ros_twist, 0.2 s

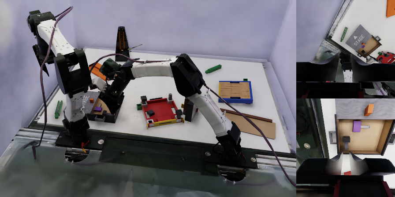R 162 207 55, -1 49 -87, 100 0 -1, 22. L 159 447 244, 33 24 -91, 60 -80 0, 40. Camera -714 -79 863, 77 11 -63, 14 -99 0

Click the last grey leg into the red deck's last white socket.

right_twist: {linear: {x: 0.000, y: 0.000, z: 0.000}, angular: {x: 0.00, y: 0.00, z: 0.00}}
right_gripper: {position: 0.022}
left_twist: {linear: {x: 0.001, y: -0.001, z: -0.002}, angular: {x: 0.00, y: 0.00, z: 0.00}}
left_gripper: {position: 0.040}
